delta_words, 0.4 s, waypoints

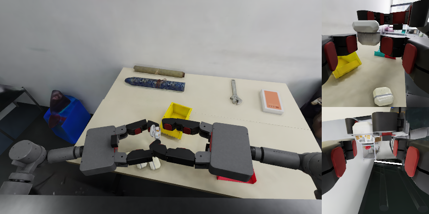R -4 484 298, -96 11 28, -28 -8 -95, 104. L -12 539 318, 99 0 17, 17 1 -99, 30. Base. Camera 1439, -1 74 67, 100 1 0

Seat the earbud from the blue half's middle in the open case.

R right 12 up 16 near 5 open 2 L down 1 away 1 tipaway 0 close 10 B499499500
